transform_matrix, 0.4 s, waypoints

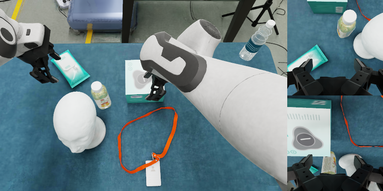R 536 -11 174, -7 46 -88, -100 -9 3, 85. L 568 310 232, 4 -30 -95, -99 -10 -1, 85. Camera 198 -9 861, 40 1 -91, 3 -100 0
right matrix: 0.071 -0.995 -0.067 0.536 -0.882 -0.094 0.462 -0.011 -0.466 0.027 -0.884 0.174; gripper: 0.085
left matrix: 0.093 -0.995 0.044 0.568 -0.950 -0.102 -0.296 0.310 0.299 -0.014 -0.954 0.232; gripper: 0.085

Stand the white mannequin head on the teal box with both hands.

right matrix: 0.067 -0.997 -0.044 0.442 -0.856 -0.080 0.510 0.069 -0.512 0.004 -0.859 0.195
left matrix: 0.081 -0.996 0.044 0.421 -0.873 -0.092 -0.479 0.372 0.481 0.001 -0.877 0.205
